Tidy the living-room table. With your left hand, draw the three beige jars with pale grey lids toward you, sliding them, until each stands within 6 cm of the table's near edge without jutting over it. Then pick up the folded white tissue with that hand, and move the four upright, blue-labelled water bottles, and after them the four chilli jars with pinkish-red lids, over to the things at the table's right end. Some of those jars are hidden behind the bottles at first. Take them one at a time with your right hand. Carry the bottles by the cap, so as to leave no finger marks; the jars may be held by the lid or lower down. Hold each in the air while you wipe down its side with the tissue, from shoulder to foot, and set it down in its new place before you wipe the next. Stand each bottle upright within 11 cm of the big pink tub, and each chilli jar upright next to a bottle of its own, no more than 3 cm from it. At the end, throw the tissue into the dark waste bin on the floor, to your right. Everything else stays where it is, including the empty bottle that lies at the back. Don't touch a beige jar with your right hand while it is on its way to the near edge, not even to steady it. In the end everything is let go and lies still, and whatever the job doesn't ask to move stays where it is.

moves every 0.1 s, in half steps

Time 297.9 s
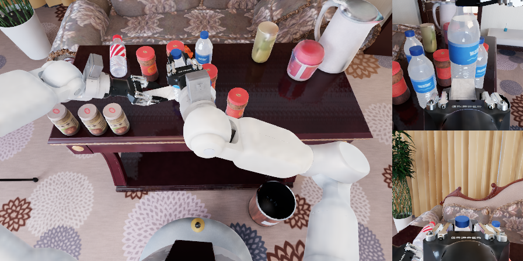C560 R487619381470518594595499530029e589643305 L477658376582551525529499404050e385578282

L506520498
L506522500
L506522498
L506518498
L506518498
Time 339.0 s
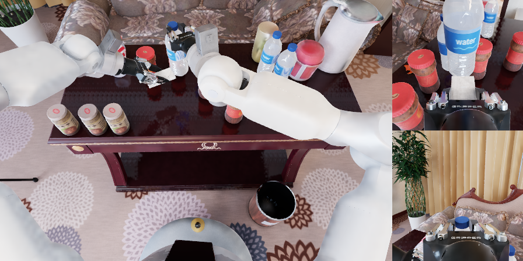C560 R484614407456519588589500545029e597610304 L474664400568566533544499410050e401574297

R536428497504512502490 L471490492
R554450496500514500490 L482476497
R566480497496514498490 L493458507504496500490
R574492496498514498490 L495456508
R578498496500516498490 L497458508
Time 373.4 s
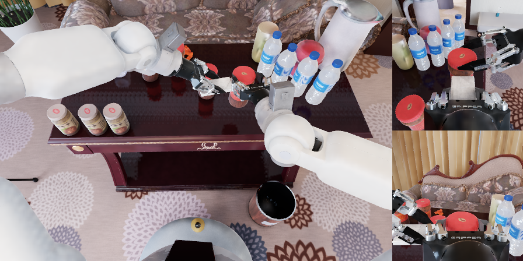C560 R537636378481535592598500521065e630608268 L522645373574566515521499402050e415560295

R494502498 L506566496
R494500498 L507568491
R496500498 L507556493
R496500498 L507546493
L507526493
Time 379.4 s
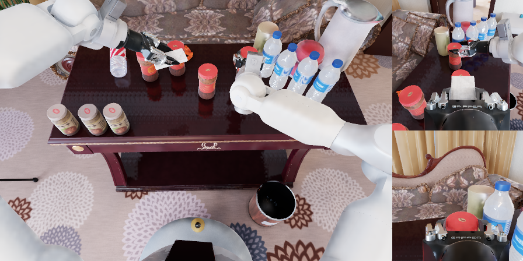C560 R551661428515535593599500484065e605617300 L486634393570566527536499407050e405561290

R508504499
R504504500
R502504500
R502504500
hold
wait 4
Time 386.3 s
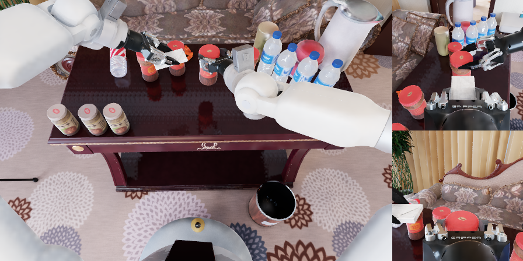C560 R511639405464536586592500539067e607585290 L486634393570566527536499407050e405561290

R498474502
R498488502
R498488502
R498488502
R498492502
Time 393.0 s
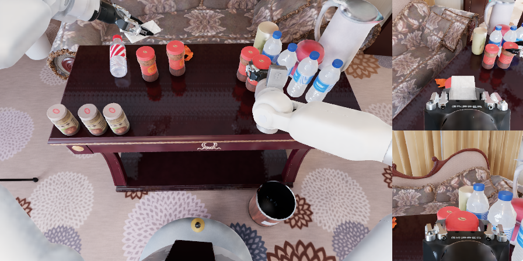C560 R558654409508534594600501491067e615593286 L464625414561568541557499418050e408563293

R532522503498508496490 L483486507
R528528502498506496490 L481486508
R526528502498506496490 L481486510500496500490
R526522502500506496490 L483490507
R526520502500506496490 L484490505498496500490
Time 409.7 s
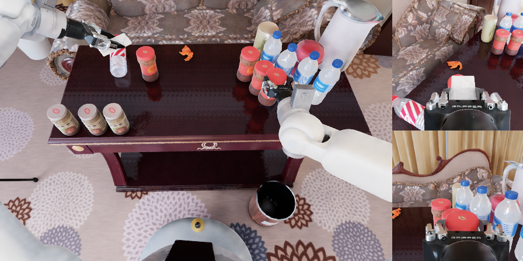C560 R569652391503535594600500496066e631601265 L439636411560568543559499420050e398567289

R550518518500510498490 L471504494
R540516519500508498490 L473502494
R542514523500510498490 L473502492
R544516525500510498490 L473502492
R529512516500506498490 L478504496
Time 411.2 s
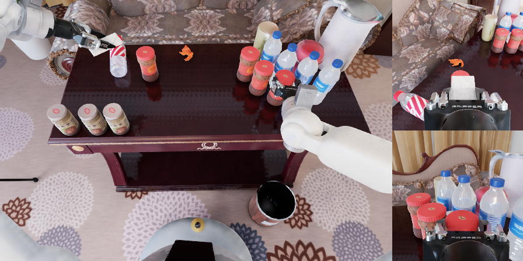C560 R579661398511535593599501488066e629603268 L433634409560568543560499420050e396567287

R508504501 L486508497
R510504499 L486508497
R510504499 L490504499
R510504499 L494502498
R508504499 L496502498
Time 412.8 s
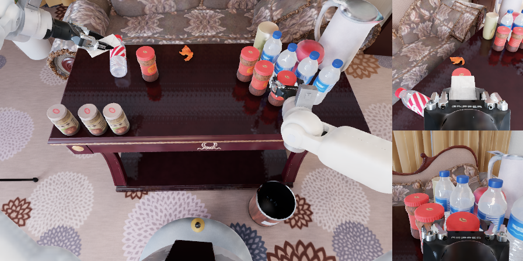C560 R580661398512535593599500488076e630603268 L432635409559568543560499420050e396567287

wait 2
R497484486
R496464474
R496452470502500500511
R496454470502500500511
R497476482500500502508
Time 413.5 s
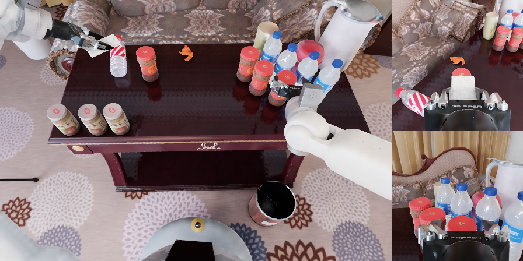C560 R579654392512535593599499487086e631602263 L432635409559568543560499420050e396567287

R498490496
R500498500
R502498500
hold
R491498509500496498500e496498506
R457496534502488496500e485492533
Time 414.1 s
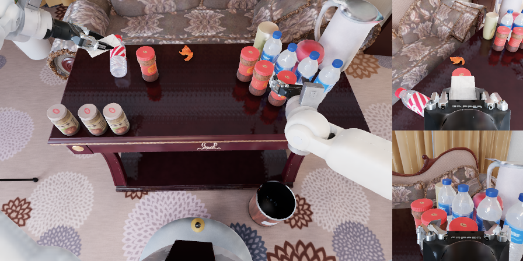C560 R577653393510535593599499490087e630601266 L432635409559568543560499420050e396567287

R411492563502478494500e463486569
R362496585502470494500e444484597
R321498595502462494500e421486615
R281504592500456496500e402492622
R255508578500454498500e385502620
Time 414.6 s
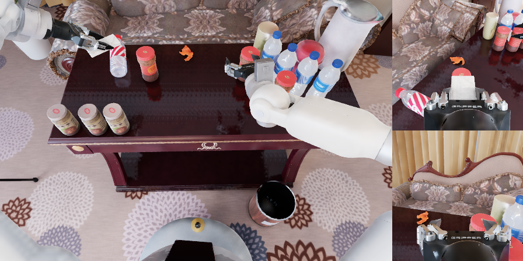C560 R532652414480534592597495523087e612598290 L432635409559568543560499420050e396567287

R237514553500454500500e373512613
R235518527498454502500e369520597
R250518504496458504500e374524576
R289514491496466506500e388524557
R338512483496474504500e413520537
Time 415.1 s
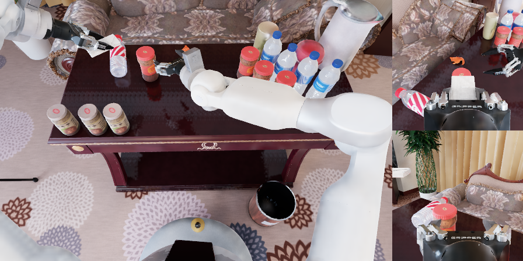C560 R469656416446535577581499558087e582602311 L432635409559568543560499420050e396567287

R407508487498486502500e447514520
R466504497e481508508
R496504502
hold
hold
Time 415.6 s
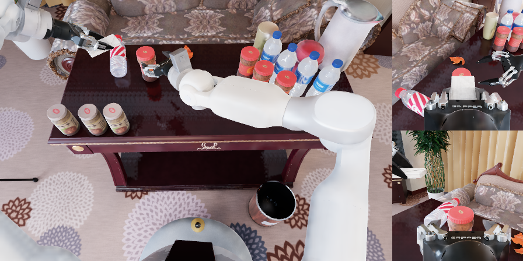C560 R461656415443535574579499561087e576604313 L432635409559568543560499420050e396567287

hold
R487508515
R476514530
R473518534
R480516532
R486512527
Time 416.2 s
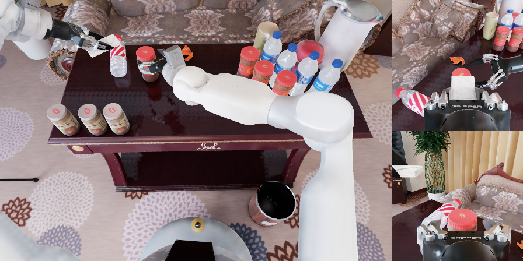C560 R456659422442534574579500561087e569607315 L432635409559568543560499420050e396567287

R493508517e490524505
R493508513e494526504
R493508513
R491506513
R491506511
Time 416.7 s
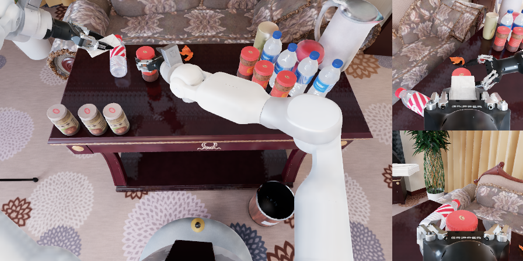C560 R454660425443534574579500561087e566612316 L432635409559568543560499420050e396567287

R491508511
R491508511
R493508509e494522502
R498504504498500500460e500520500
R500504500498500502460
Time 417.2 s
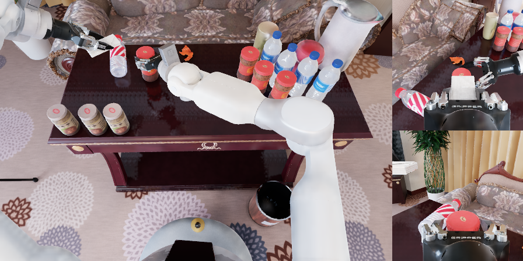C560 R452661427443535574579500561072e563615317 L432635409559568543560499420050e396567287

R502500502500500500460
R502502502500500500460
R502502500500500500460
R502502500500500500460
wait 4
R502484500
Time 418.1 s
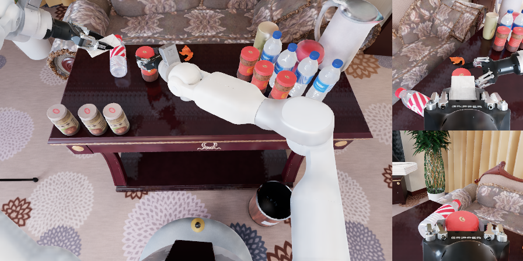C560 R452661427442535574579500562067e564614317 L432635409559568543560499420050e396567287

R502466500
R500438502
R496412504
R494396504
R496398504
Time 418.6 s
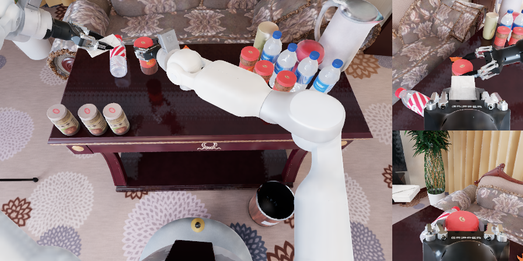C560 R453649427443536573579500562067e565608316 L432635409559568543560499420050e396567287

R496410502e502474496
R496422502e502482498
R498450502
R498470504
R498482504
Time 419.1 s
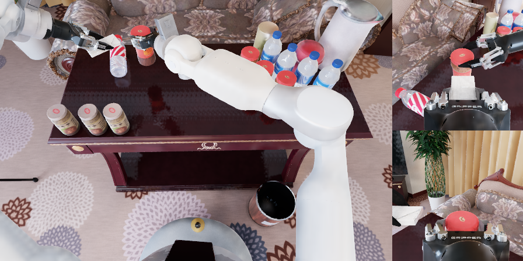C560 R453639427443536574579500562067e565605316 L432635409559568543560499420050e396567287

R498484502
R496484500
R496484500
R496486500
R496490500
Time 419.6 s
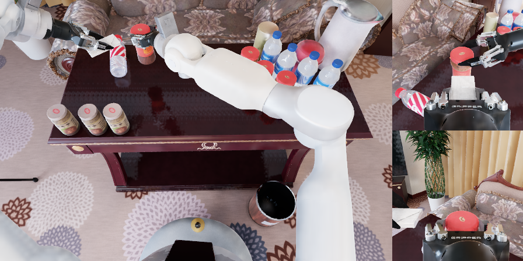C560 R453637427442535574579500561067e565604316 L432635409559568543560499420050e396567287

R498494500
hold
hold
hold
hold
L517516513
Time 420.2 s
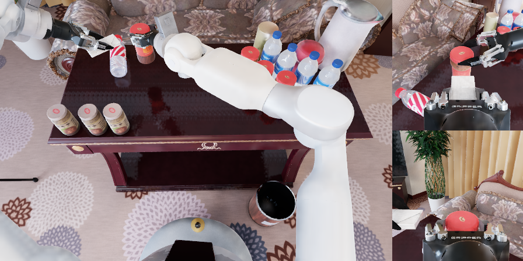C560 R452637427442535574579500561067e565604316 L432635409559568543560499420050e396568287

L532530525
L543532531
L541522533502502500490
L534510529
L530504524
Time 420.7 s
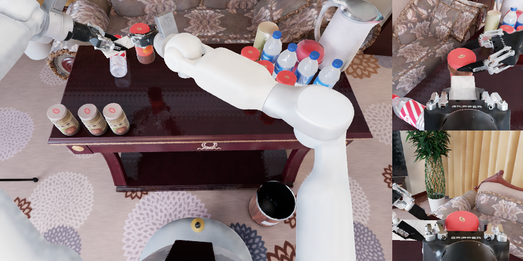C560 R452637427442535574579500561067e565604316 L441641416559569543560499420050e401571294

L517514517
L507530507
R496502496 L504552502
R496502496 L506566502
R496502496 L508568499
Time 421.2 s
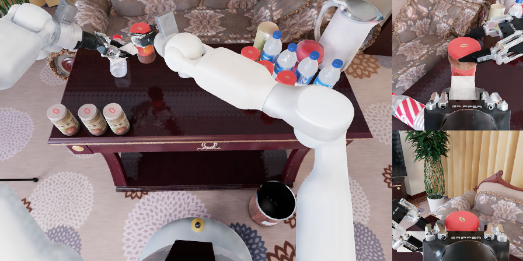C560 R453637428443535574579500561067e565604316 L442651418558568544560500420050e401574297

R498502496 L508554499
L508540501
L508522501
L508518499
L508518501
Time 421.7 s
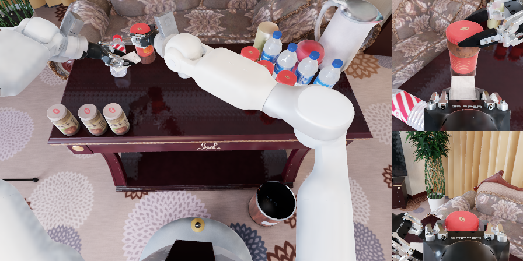C560 R452637427443535574579500561067e565604316 L442661417558569543560499420050e401578299

L508522501
L508516501
L508512501
L506512504
L508514503
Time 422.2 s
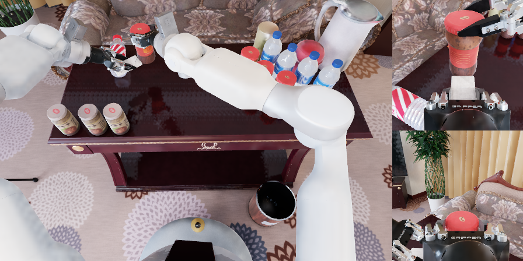C560 R452637427442535574579500561067e565604316 L442666417558569543560499420050e401580300

L506512504
L506504504
L506498504
L506494504
L506496504
L506496504
L506496502
L504496502
L504496502
L504496502
L502496500
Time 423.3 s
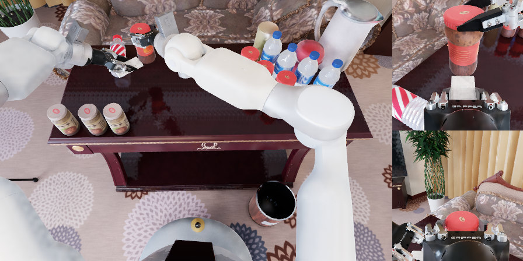C560 R453637427443534574579500561067e566604315 L443667417559569543560499420050e401581300

L502498500
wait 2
R519504490500502500490 L491486493
R539506481500506500490 L483474483
R554506476500508500490 L484478475500502498490
R564502477500510500490 L489498463
R570500478500510500490 L501508458498504500490
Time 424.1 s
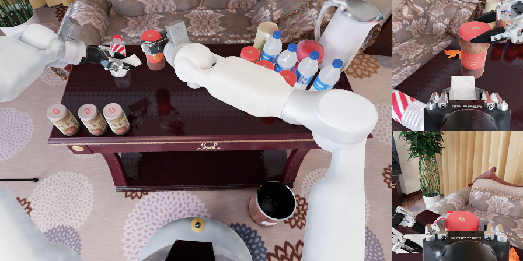C560 R463640421447536577582500557067e576604313 L443660413562566543558499418050e398578296

R566496477502510500490 L511506457500508498490
R566496477502510500490 L519514456498508496490
R566500475502510500490 L523518458496508496490
R568500476502510500490 L527518460498508498490
R568502476502510500490 L527516460500508498490
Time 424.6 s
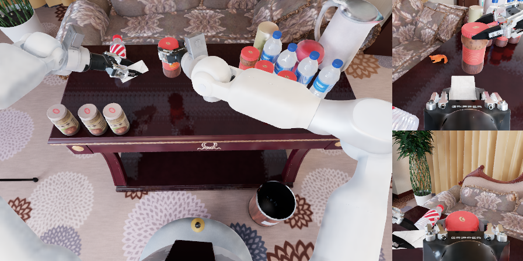C560 R479641414453536581586500550067e590604308 L451659404568562539551498414050e394576292

R570500476502510500490 L527514460500508496490
R570502474502510500490 L527516460498506496490
R570502476502510500490 L527516462498506498490
R568504476502510500490 L529516460498508498490
R568502476502512500490 L529516462500508496490
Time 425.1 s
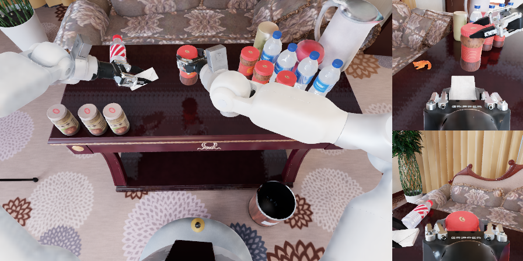C560 R495643407459536584590500543067e602605300 L461659395574558534544496410050e392575289

R568502474502512500490 L527516462500508496490
R568500474502510500490 L527516460498508498490
R570502476502510500490 L527514462500508498490
R570502476502510500490 L529514464500508496490
R570502474502510498490 L527516462498506496490
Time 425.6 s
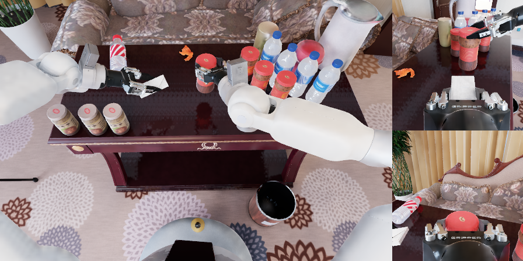C560 R510645399466536587593501536067e613606291 L471659387579553529537496407050e391576287

R570500474502512498490 L529516462498506498490
R568500476502512500490 L529516460500508498490
R568502474502510500490 L529514462500508496490
R570502474502510500490 L527516462500508496490
R570502476502512500490 L529516462500508496490
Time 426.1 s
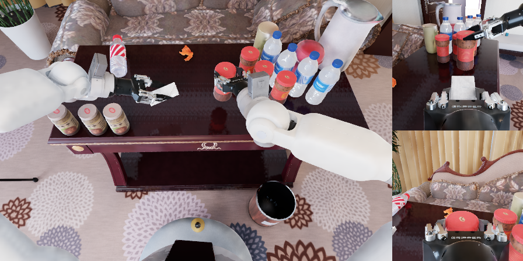C560 R526647392473536589596501528067e623608281 L481659378584548524530496405050e390576287

R570502476502512500490 L529518462498508498490
R570502474502510498490 L529518462498508498490
R572502476502510498490 L529516462500508498490
R570502476502512500490 L529518460500508496490
R570504476502512500490 L531518461498508496490
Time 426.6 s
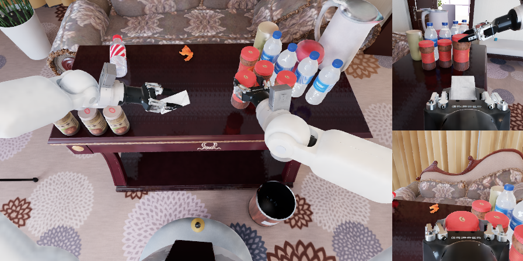C560 R542648385481536591598500521067e630609268 L490659370588543519523496403050e390577287

R570504476502510500490 L529520462498508498490
R572506476502512498490 L529516462500508498490
R572506476502512498490 L531516461500508498490
R570506478500510500490 L531518461498508498490
R575506480500512500490 L531518461498508496490
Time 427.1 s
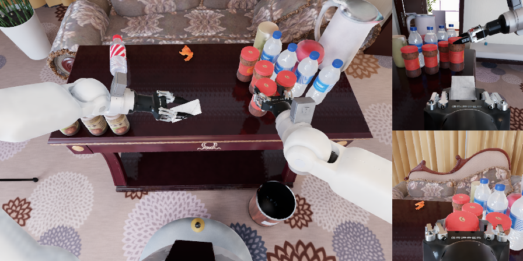C560 R558651378488536593599501512067e636612254 L500659361591539513515496401050e391578289

R575504482502512498490 L529518462500508496490
R573504484502512498490 L529518460500510498490
R575506486500512500490 L531516461500510498490
R576508492500512500490 L531516463500508498490
R578508496502514498490 L531518461500508498490
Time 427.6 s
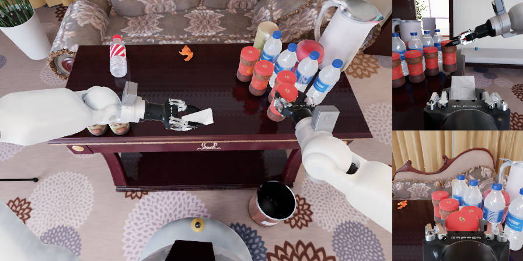C560 R575652375497535594600500503067e639614242 L509659353594534506507498400050e392579292

R579508504502514498490 L531516459500508496490
R579510512500514500490 L531516461498508496490
R578508524500514500490 L531516461498508498490
R575510530500514498490 L531516463500508498490
R548506520500510498490 L516516475
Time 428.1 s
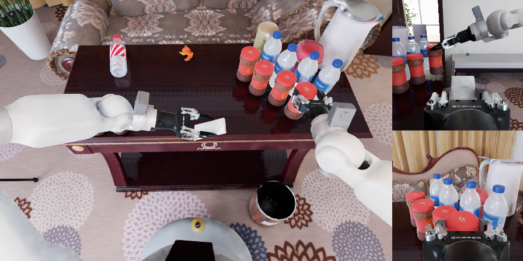C560 R591655379506536593600500494067e639615238 L519660344596529500500498400050e395581295

R536504523502508500490 L512516479498504500490
R536504529502508500490 L514514479500506500490e496520506
R540508529500508498490 L516516475500506500490e495522506
R528504518 L505514488
R519512511 L505516486498502502490
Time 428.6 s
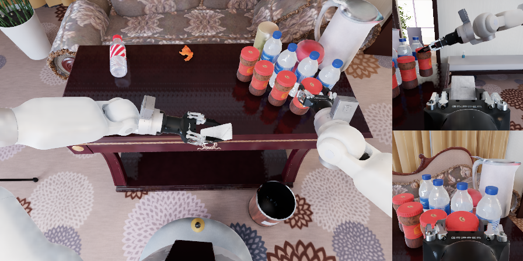C560 R596656384510535593599500490067e639615242 L523660340596527497497499400050e395584297

R515518507 L505516486500502500490
R514520505500504500490 L505516486
R512514505 L503516488498502502490
R512514505 L503514488e494518502
R514514505 L503514488498504502490e490522501
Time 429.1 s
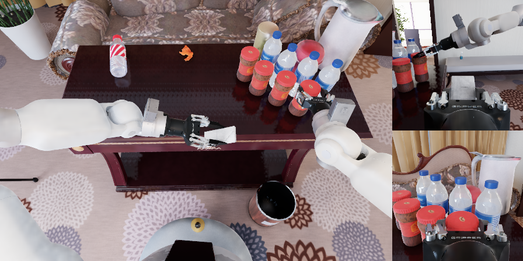C560 R597660385510535593599500489067e638615243 L526660338596526495494500400050e395585298

R512514503 L503514490
R510510503 L500514494
R510506503 L496516496
R510500501 L494518496
R508498501 L494518496
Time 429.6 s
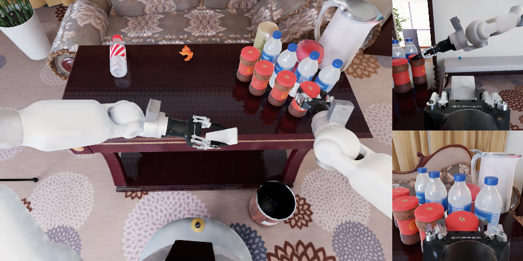C560 R598662386510535593599500489067e638615244 L526660337596526494494499400050e395587298

R508498501 L494512498
R508498501 L496508498
R508500501 L498504498
R506500500
hold
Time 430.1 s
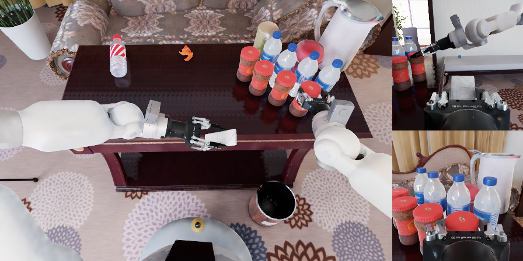C560 R598662386511535593599500488067e638615244 L526661336596527494494499400050e395587298

hold
hold
R502500500500502500514
R500500500500502500511
R496500500500500500509
R496504498
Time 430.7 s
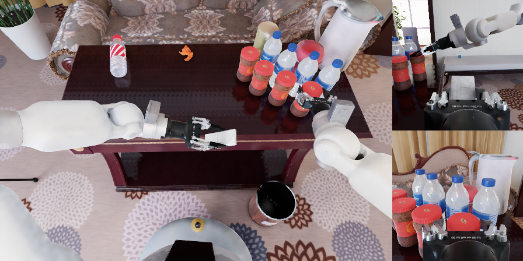C560 R599661386512534593599500487076e638615244 L526661336596527494494499400050e395587298

R498504498
R498504500
hold
R500470498
R502434496
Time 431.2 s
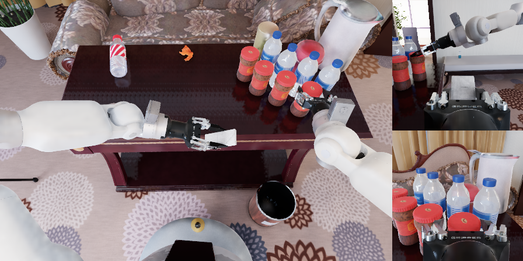C560 R598659385512536592599499488076e638615243 L526661336596527494494499400050e395587298

R502394498
R504386498
R510382497
R518382497
R528394500
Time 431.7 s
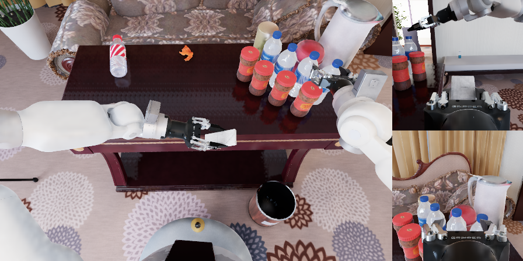C560 R600632384511536593599499488077e639612240 L526661336596527494494499400050e395587298

R534404501
R522446500
R510476501
hold
hold
L512512505502502502490e511508513
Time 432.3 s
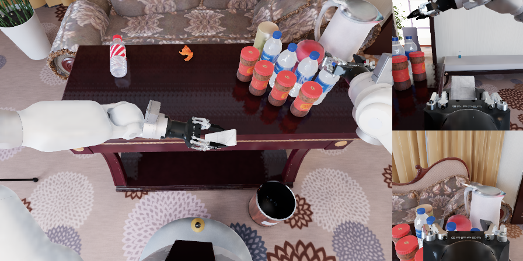C560 R603623384512535593599500487077e639612239 L526662337596527494494499400050e397588300

L551542516503504508490e542524543
L608572525505506512490e585552577
L668588521507508509490e624584596
L717588505506506504490e652616594
L747570480504504498490e666640571
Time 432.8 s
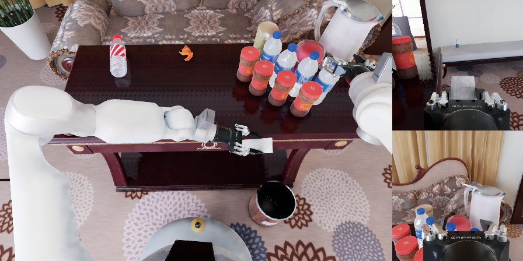C560 R604623384512535593599500487077e639612239 L565683339593535491489503401050e423607317

L752544460497498490490e666650541
L729516453493492485490e651640510
L677502458491492487490e620610490
L607492477493492491490e573566488
L540492501498494494490e528526494
